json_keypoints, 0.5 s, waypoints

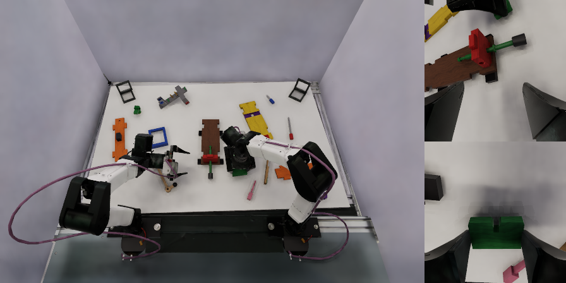R 235 -110 28, 24 2 -97, 13 -99 2, 63. L 232 111 97, 5 -95 -30, -88 10 -46, 78. Camera -184 -1 961, 51 1 -86, 0 -100 -1
{"right": {"points": [206.4, -111.7, 144.4, 229.7, -68.9, 27.2, 240.5, -150.7, 28.6]}, "left": {"points": [225.8, 225.3, 133.0, 189.1, 115.9, 74.0, 275.5, 106.4, 119.4]}}

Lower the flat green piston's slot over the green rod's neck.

{"right": {"points": [208.2, -110.1, 169.0, 236.3, -85.6, 53.1, 241.7, -126.8, 53.1]}, "left": {"points": [225.7, 225.3, 133.3, 188.6, 115.9, 74.0, 275.9, 106.3, 119.8]}}
